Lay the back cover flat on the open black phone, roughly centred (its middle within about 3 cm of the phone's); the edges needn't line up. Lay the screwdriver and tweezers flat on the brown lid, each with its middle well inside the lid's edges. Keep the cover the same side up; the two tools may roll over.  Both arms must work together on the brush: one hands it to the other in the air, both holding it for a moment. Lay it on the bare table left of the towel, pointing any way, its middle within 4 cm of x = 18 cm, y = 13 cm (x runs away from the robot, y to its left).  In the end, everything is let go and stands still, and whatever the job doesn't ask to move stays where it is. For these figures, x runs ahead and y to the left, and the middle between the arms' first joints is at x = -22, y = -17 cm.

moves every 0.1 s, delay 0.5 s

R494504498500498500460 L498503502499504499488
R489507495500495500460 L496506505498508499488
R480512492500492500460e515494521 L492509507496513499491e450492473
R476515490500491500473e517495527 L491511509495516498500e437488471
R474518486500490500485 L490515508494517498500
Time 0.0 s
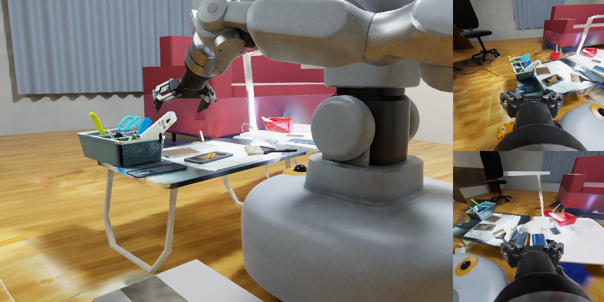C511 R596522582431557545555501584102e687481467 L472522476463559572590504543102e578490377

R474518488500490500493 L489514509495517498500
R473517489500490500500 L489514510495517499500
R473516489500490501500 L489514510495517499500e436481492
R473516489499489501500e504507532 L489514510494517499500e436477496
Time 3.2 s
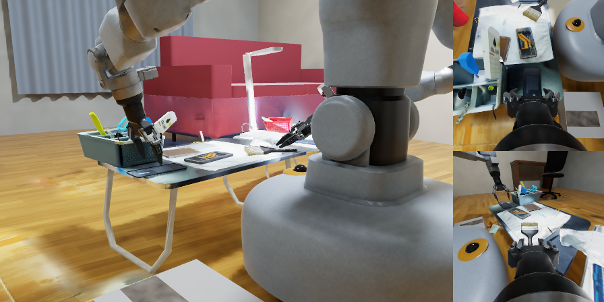C511 R547558562417556493491500600047e682498516 L453559500524595520564500423091e475470405

L501501502
L502503502
L503505502
L504506501
L505507500e497495501
L505506501e497494501
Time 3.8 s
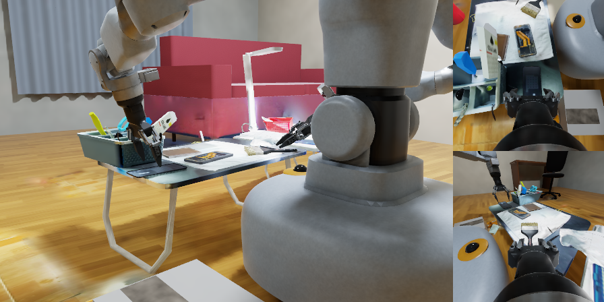C511 R547558562417556493491500600047e682498516 L452560499523596518563499423091e474469405

L502505500
L502504502
L503505502
L504505501
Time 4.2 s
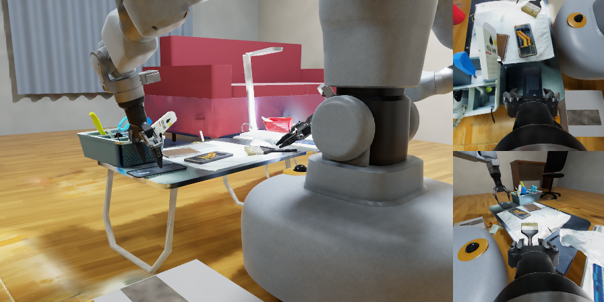C511 R547558562417556493491500600047e682498516 L453562500523596519563500423091e474469406

L504506500
L504507500
L504506500e498496501
L502506499e497495501
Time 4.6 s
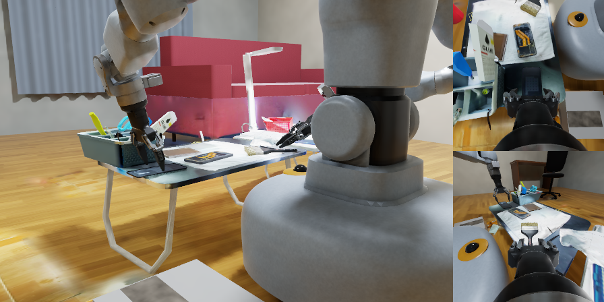C511 R547558562417556493491500600047e682498516 L454564501523596518563500423091e474468406

L500500500
hold
hold
hold
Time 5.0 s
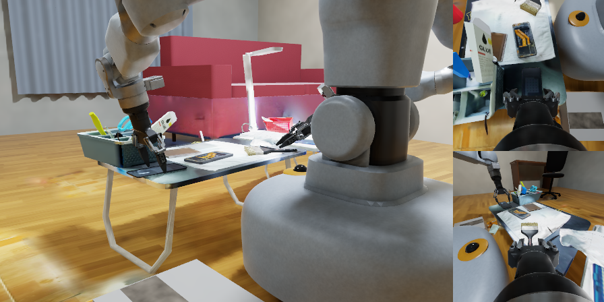C511 R547558562417556493491500600047e682498516 L455566501523596519563500423091e474469406

L500498500
L500495500
L500495500500500500468
L500497500501500500468
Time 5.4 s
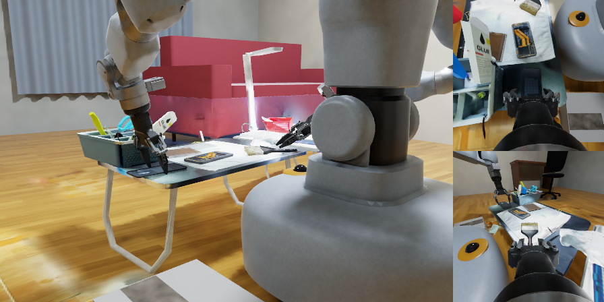C511 R547558562417556493491500600047e682498516 L456566501523596518563500423091e473468407

L500499500501500500477
L500500500500500500487
L501501500500500499487
L501500500500500499487
L501496500
L500491501
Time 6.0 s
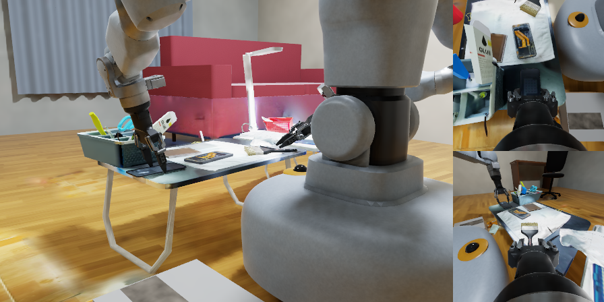C511 R547558562417556493491500600047e682498516 L456565501523596519563500423072e473467406

L499482501
L499475501
L499482502
L500493503
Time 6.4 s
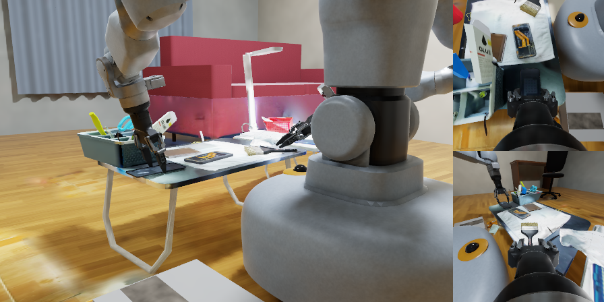C511 R547558562417556493491500600047e682498516 L456565501523596518563500423072e473467406

hold
hold
hold
L512499506
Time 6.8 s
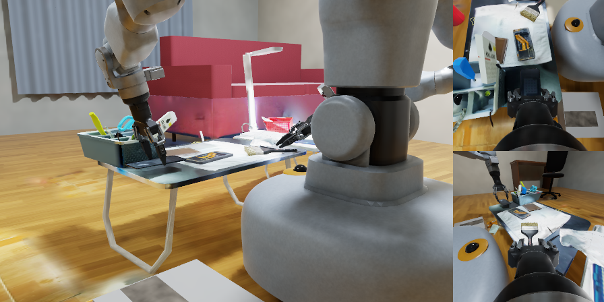C511 R547558562417556493491500600047e682498516 L456558501523595518564499423072e473465405

L523498512
L531498517
L533499517
L534499517500500500490
L522500510
L522499511
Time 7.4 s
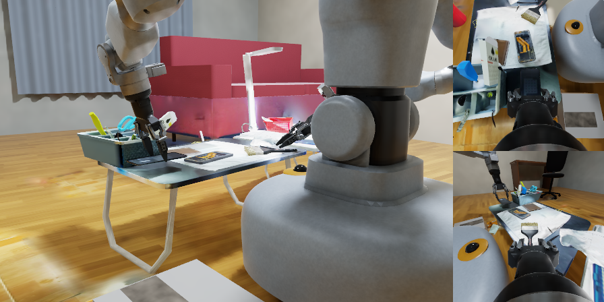C511 R547558562417556493491500600047e682498516 L458557503523596519564500423072e473465405

L525499516500499500490
L534498522
L520499513
L514498517500500501490
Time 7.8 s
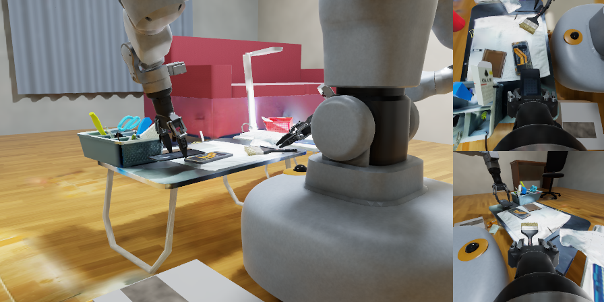C511 R547558562417556493491500600047e682498516 L470556509523595519564499423072e473467407

L514498525500498501490e496506521
L523498532e496508527
L515500532
L508502532500499500490
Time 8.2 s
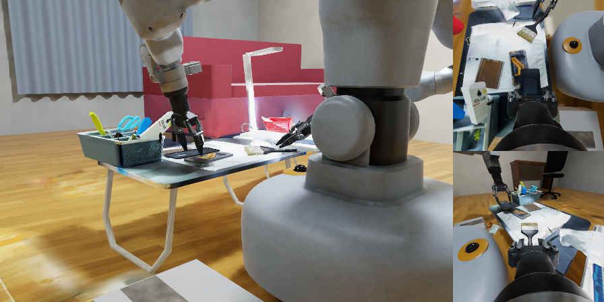C511 R547558562417556493491500600047e682498516 L481556515524595519565499424072e473470411

L503502527
L501502521
L499501513
L497506508
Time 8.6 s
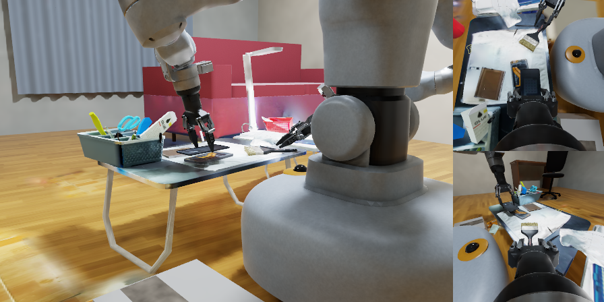C511 R547558562417556493491500600047e682498516 L488555524523595519566499425072e472473419

L496510506
L497510506500499500490
L497508504e498498504
L498508503e498497503
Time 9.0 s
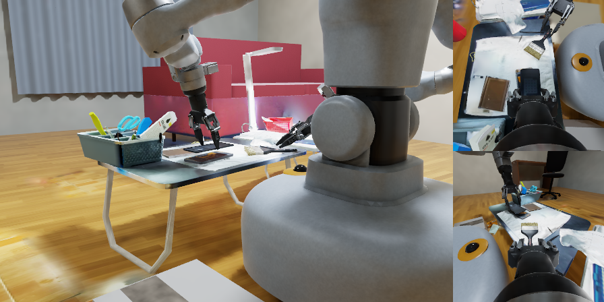C511 R547558562417556493491500600047e682498516 L491555535523595519566499425072e472477429

L497506502
L497505503
L498505502
L498506501
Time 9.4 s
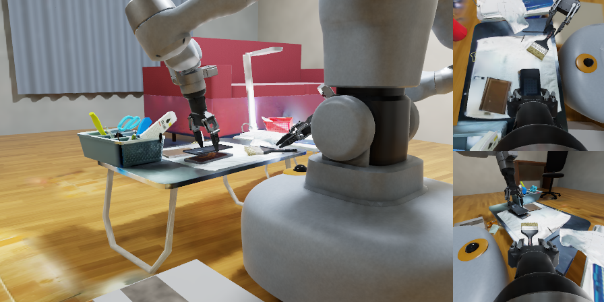C511 R547558562417556493491500600047e682498516 L490558537523595520567499426072e472478432

L499505500
L499504499500500500531
L499503499500500501531
L499502499500500501524
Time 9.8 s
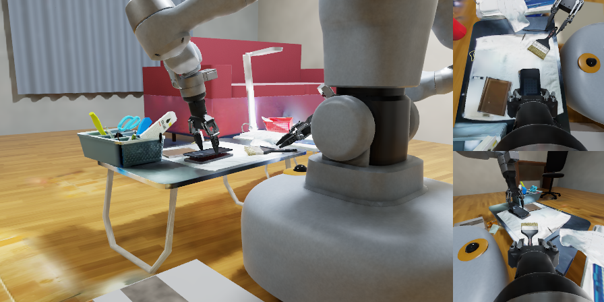C511 R547558562417556493491500600047e682498516 L490560538523595520567499426072e472477433

L500502499500500500508
hold
hold
hold
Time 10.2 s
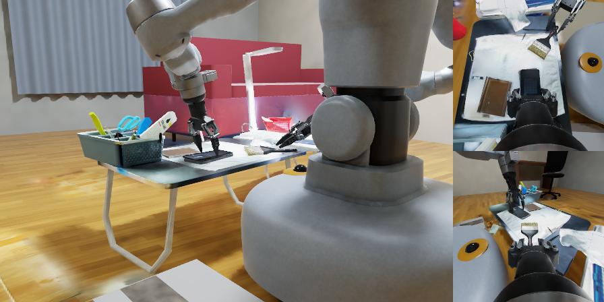C511 R547558562417556493491500600047e682498516 L490561539523595520567500426085e472478433

hold
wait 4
R495500498 L500488499
R490499496 L501477499
R491502496 L509468497503500497500
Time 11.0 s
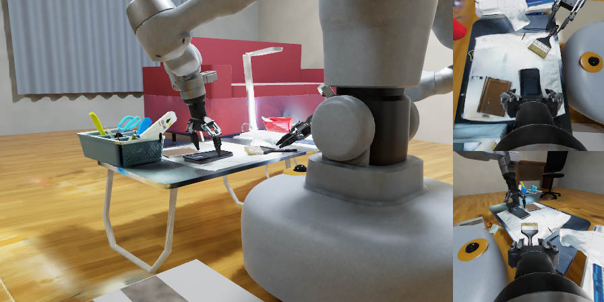C511 R547558562417556493491500600047e682499516 L490562539522595520567500426101e472478433

R494505498 L518467494506500495500
R497508500 L518472489505500495500
R499507500 L519477490505501496500
R500506500 L517481492505501496500
R500504500 L513487494503500497500
R499504500 L506494497
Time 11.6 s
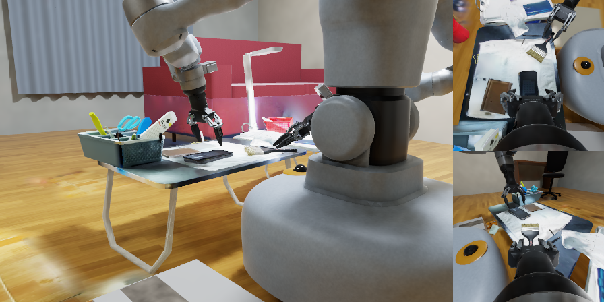C511 R544559561417556493491500600047e680500516 L492553537525594522568499426101e471475430

R499504500 L503498499
R500503500500501500460 L501499500e497494500
R500501500500501500460 Le497494500
R501501499500500500465
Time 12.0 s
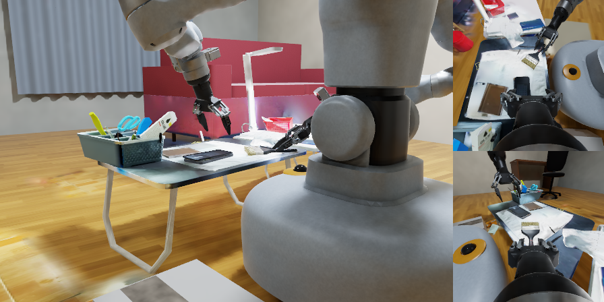C511 R544561561417556493491500600047e679501516 L498545533531591528568499426101e472474421

R501500499500500500475
R501500499500500500475
R501500499500500500475
R500497500
